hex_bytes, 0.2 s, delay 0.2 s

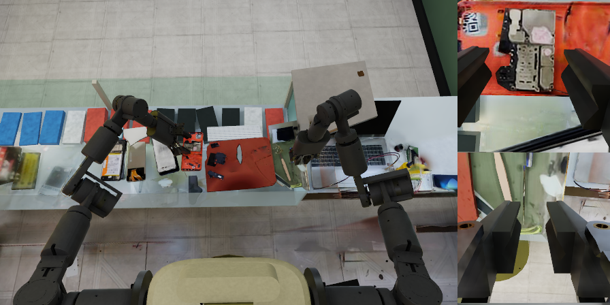R 251 1140 441, 0 100 0, 99 0 10, 19. L -161 1230 542, 50 87 -1, -3 0 -100, 52. Camera 1254, 0 92 38, 100 0 0

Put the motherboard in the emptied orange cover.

800800800800800800BC57D590063F83A6C45B5507
